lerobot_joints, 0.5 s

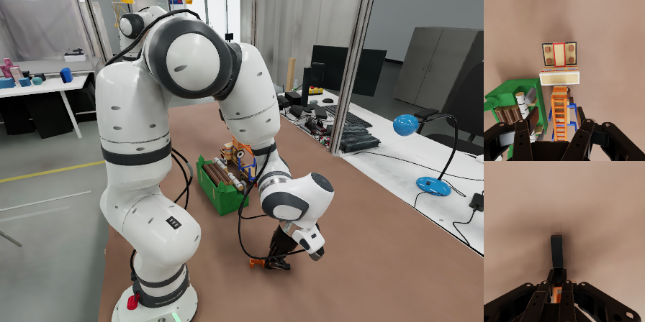R joints 31 6 -31 -157 19 144 8, 308 -518 24, -30 13 -95, -42 -91 1, 16. L joints -44 6 -1 -121 -13 138 -131, 410 78 236, 2 -26 -97, 100 9 -1, 64. Camera 53 -936 716, 30 79 -53, 93 -36 0
{"right_j1.pos": 30.9, "right_j2.pos": 5.8, "right_j3.pos": -31.2, "right_j4.pos": -156.6, "right_j5.pos": 18.6, "right_j6.pos": 143.8, "right_j7.pos": 8.2, "right_grip.pos": 18, "left_j1.pos": -44.2, "left_j2.pos": 5.6, "left_j3.pos": -1.5, "left_j4.pos": -121.3, "left_j5.pos": -13.4, "left_j6.pos": 137.5, "left_j7.pos": -131.1, "left_grip.pos": 73}

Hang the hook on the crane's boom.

{"right_j1.pos": 28.3, "right_j2.pos": -8.3, "right_j3.pos": -31.9, "right_j4.pos": -157.4, "right_j5.pos": 4.8, "right_j6.pos": 133.9, "right_j7.pos": 19.7, "right_grip.pos": 0, "left_j1.pos": -44.2, "left_j2.pos": 5.6, "left_j3.pos": -1.5, "left_j4.pos": -121.3, "left_j5.pos": -13.4, "left_j6.pos": 137.6, "left_j7.pos": -131.1, "left_grip.pos": 73}
